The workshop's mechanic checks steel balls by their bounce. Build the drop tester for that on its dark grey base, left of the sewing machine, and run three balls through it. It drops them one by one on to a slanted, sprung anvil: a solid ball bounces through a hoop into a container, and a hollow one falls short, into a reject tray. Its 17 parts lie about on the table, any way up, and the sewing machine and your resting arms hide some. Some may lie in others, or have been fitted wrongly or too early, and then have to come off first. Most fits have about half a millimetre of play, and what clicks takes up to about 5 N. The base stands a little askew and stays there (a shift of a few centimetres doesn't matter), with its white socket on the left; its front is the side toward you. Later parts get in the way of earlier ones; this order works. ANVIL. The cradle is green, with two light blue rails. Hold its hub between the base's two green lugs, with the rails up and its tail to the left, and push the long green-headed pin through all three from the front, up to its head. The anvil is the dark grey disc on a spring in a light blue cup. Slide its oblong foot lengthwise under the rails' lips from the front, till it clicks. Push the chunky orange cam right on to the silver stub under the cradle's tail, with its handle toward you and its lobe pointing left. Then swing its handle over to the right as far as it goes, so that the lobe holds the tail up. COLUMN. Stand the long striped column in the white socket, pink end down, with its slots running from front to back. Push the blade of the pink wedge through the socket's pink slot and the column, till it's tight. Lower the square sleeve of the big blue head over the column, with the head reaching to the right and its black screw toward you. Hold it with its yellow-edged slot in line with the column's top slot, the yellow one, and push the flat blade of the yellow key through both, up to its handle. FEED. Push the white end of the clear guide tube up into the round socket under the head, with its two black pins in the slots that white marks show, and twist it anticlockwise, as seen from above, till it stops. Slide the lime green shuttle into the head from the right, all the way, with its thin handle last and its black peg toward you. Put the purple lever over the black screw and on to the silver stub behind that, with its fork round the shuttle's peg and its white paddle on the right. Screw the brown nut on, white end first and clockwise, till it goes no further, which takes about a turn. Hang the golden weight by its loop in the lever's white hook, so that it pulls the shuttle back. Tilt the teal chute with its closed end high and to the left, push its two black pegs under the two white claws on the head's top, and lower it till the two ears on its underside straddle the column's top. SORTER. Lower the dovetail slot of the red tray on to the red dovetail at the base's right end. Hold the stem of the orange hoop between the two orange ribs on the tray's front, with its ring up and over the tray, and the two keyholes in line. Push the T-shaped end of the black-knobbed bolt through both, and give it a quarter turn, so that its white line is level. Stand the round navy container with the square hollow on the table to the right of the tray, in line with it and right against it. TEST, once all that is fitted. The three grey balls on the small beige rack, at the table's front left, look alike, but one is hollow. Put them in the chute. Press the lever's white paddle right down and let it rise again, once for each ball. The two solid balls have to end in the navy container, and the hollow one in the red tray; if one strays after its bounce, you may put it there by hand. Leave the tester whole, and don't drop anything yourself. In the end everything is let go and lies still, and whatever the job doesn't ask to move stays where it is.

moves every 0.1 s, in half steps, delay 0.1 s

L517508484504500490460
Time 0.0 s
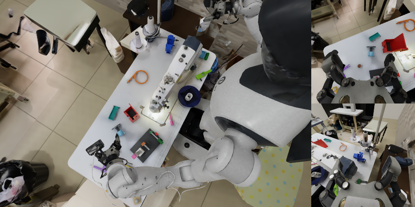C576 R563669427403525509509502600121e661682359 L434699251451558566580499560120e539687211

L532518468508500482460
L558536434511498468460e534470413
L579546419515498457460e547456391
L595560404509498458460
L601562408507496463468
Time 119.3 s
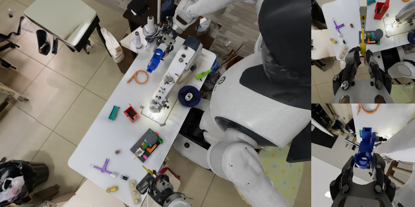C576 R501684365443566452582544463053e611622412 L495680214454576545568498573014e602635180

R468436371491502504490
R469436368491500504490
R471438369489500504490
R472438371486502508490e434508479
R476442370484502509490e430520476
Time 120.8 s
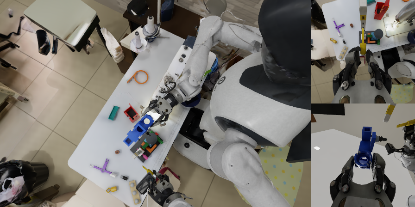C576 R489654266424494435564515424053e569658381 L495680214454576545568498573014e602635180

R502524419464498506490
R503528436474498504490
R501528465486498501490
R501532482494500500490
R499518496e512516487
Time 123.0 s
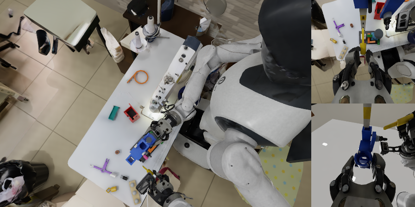C576 R490664250427471439565498424052e572679359 L495680214454576545568498573014e602635180

R499516503
R499516503
R499516503
R499516503
R499518503
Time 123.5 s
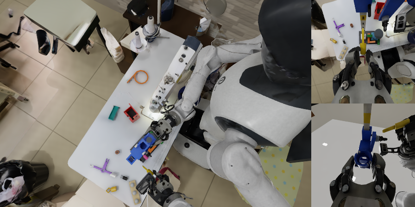C576 R490666250427471439565498424052e573679359 L495680214454576545568498573014e602635180

R501520502
R501514502
R498514501
R499516503
R498520501
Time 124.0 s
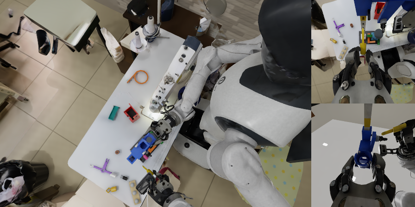C576 R490669250427471439565498424052e574680358 L495680214454576545568498573014e602635180

R500518500
R500518500
R502512499e509510494
R502512499e510510494
R499514503
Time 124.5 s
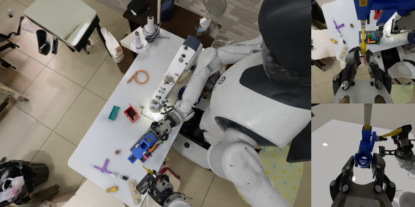C576 R490672250427471438565499424052e575681357 L495680214454576545568498573014e602635180

R497518503
R497518503
R498518501
R502512499
R502512499
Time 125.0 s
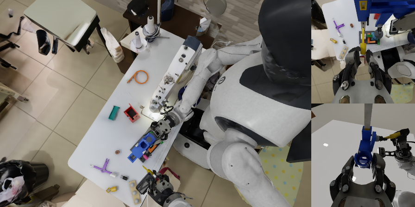C576 R490675250427471439564498424052e576683356 L495680214454576545568498573014e602635180

R500514500
R500518500
R500516500
R501516497
R500512500
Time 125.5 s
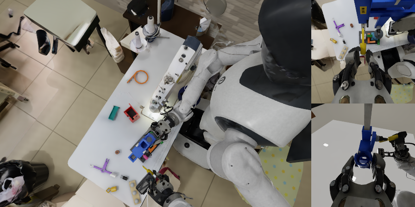C576 R490678250427471439564498424052e577683356 L495680214454576545568498573014e602635180

R502514499
R500516500
R500518500
R500518500
R502518499
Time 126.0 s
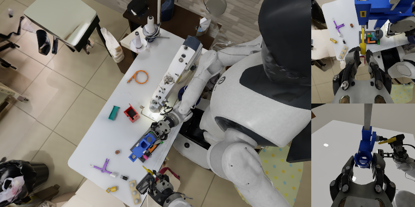C576 R490681250427471439564498424052e577684355 L495680214454576545568498573014e602635180

R502514499
R500512500
R500514500
R500518500
R501518497
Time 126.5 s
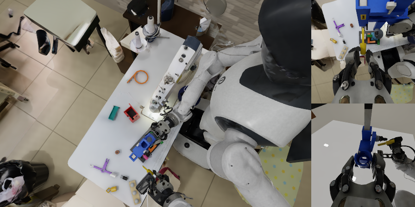C576 R490683250427471439564498424052e578684354 L495680214454576545568498573014e602635180

R502518499
R502512499
R500508500
R500504500
hold
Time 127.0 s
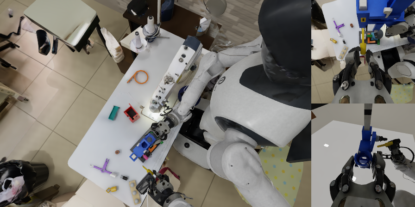C576 R490686250427471439564498424052e578685353 L495680214454576545568498573014e602634179

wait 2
L497500503493500492490
L494502507485500484490
L493504509481502480490
L493506509480502476490
L491504510477502475490
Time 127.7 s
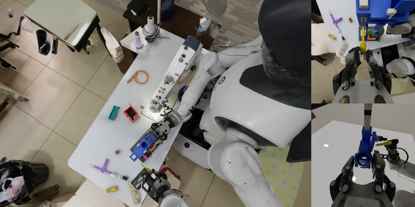C576 R490686250427471439565499424052e578685353 L494680215461584538567498574014e595630174

L489504511478504477490
L489504511478504477490
L488504509480502476490e397436479
L490502508484502481490e414438489
L494504500485502484490
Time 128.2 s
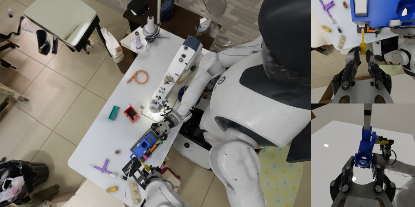C576 R490686250427471439565499424052e578685353 L492681218481596522568496574014e571618165

L496502500493500492490
L496500501
Le498490501
Le498490501
hold
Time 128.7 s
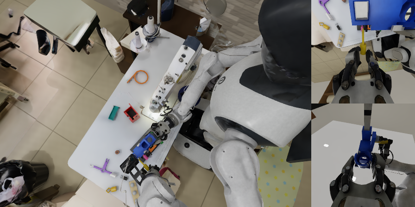C576 R490686250427471439565499424052e578685353 L491681219488598517568496573014e563613164

hold
hold
L494502502499498503490
L491502506500496504490
L493502509
L494502511e488474503
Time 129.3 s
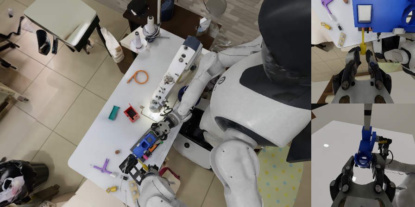C576 R490686250427471439565499424052e578685353 L490682219486598516566498575014e562613164

L493502509e484470504
L493502505
L492502507
L491500510
L488500509
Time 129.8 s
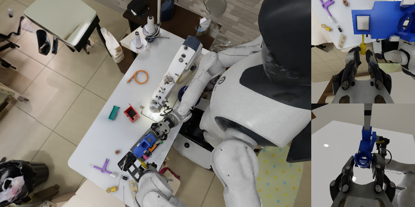C576 R490686250427471439565499424052e578685353 L488682221485598516566498575014e559609165

L488500509e482482503
L490500508e487478505
L492500507
L490500508
L492500507
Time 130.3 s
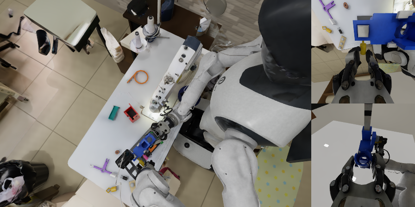C576 R490686250426471439564499423052e578685353 L486682223485598516566498575014e555607165

L492500507
L490500508
L490500508e489488504
L490500508501500502490e489486504
L489500511
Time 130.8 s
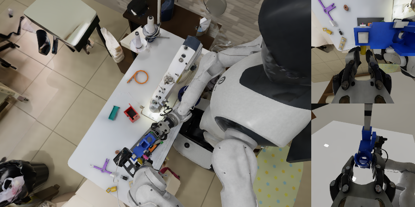C576 R490686251426471439564499423052e578685353 L484682225486598516566498575014e551607165

L490500508
L495498504
hold
L500500500
L503500497
L503500497
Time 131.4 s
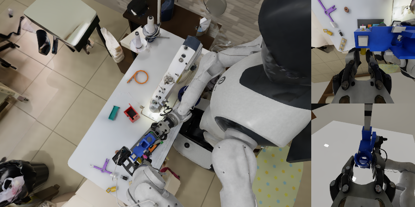C576 R490686251426471439564499423052e578685353 L483682226485598516566498575014e550606166

hold
hold
hold
R498500501500500500518 L500500500499500498517
R500500500500500500518 L500500500499500498517
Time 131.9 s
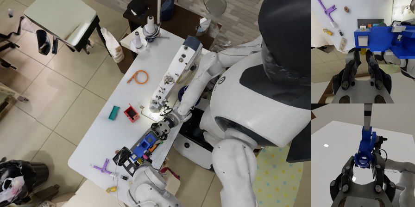C576 R490686250427471438565499424053e578685353 L483682226485598516566498575015e551606166

R500500500500500500516 L500500500500500500514
hold
hold
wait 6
R517508515
R535514529
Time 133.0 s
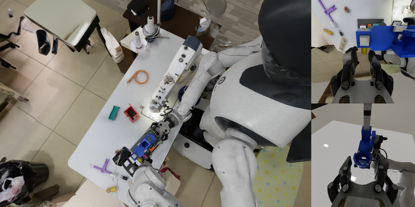C576 R491686251427471438565499424069e579685354 L483682226485598516566498575030e551606166

R554510537504500505500
R565500534506498510500
R576464517516494524500
R579434503524492538500e509480559
R583404493528488549500e493466559
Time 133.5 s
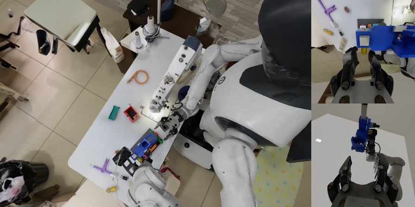C576 R506682256432467434565514426069e583683366 L483682226485598516566498575030e551606166

R582396491532488552500
R578402506535484555500
R575412520536482557500
R559436545537484554500e506424584
R556448559537482554500e523426584
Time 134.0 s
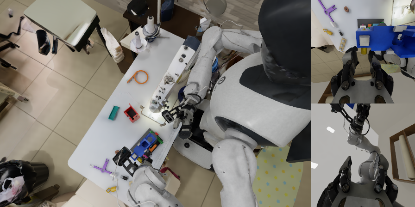C576 R525660257460463416555564446069e579669383 L483682226485598516566498575030e551606166

R542468582534482553500
R538478590533480556500
R532502586531480556500
R531518578529476557500
R528536569529476557500e522470523
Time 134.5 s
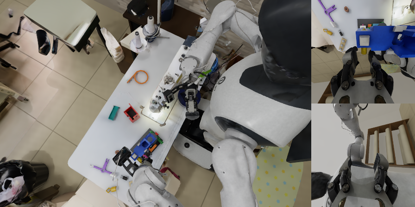C576 R538655276494478403522595478069e585651400 L483682226485598516566498575030e551606166

R526544565528476558500e517482515
R527550556522474556500
R527556552522472556500
R526562548522472556500
R527564545522472556500
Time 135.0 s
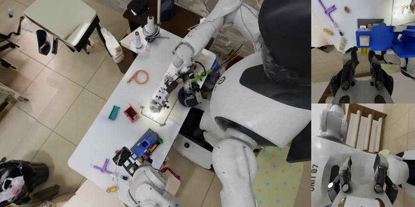C576 R546666290522503402478597498069e588645403 L483682226485598516566498575030e551606166

R528564543522470556500
R530564542520470556500e510506503
R528566543522470556500e517514506
R530564542522470554500
R529566545523468553500
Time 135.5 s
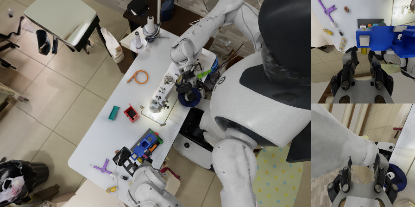C576 R554685302537542417428569502069e589644404 L483682226485598516566498575030e551606166

R527570545525470552500
R519578548531470550500
R516582550536472546500e525524503
R504590552544476540500e509526496
R495596552549482536500
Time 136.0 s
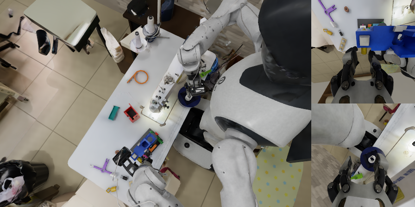C576 R557706315528579446405530494069e593646405 L483682226485598516566498575030e551606166

R490590545548486528500
R491580538542490520500
R495558526531494513500
R500538515520496507500e471486492
R502518506508496503500e480480497
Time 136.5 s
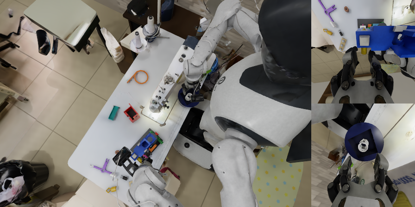C576 R554724326513597480401512493069e590651402 L483682226485598516566498575030e551606166

R500506504
R501502502
hold
hold
R506520493500504500484
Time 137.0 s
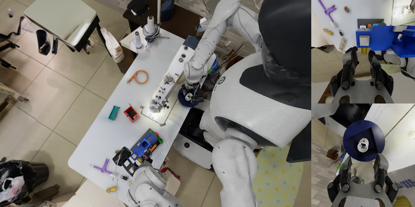C576 R554726326512598483401510492069e587649402 L483682226485598516566498575030e551606166

R509538486500508500484
R514546481499506498490
R512544482e487514488
R510538487e485506489
R508530493
